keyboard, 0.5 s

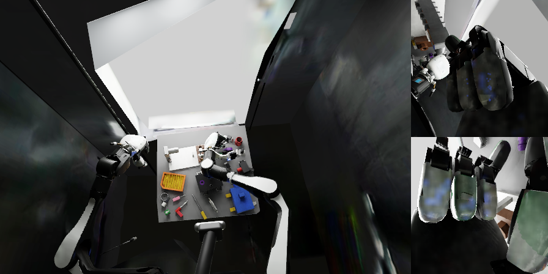R 76 1166 480, 13 99 2, 15 0 -99, 22, tips 48 92 68, 52 47 75, 23 78 2, 36 76 -13, 48 75 -28. L -286 994 374, 60 80 -9, 1 10 100, 42, tips 30 -110 66, 35 -46 72, 9 -85 -1, 27 -83 -16, 40 -82 -29. Camera 1189, -2 90 43, 100 2 0

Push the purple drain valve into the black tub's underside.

R> d16 f9 w6 q1 x3 L> z6
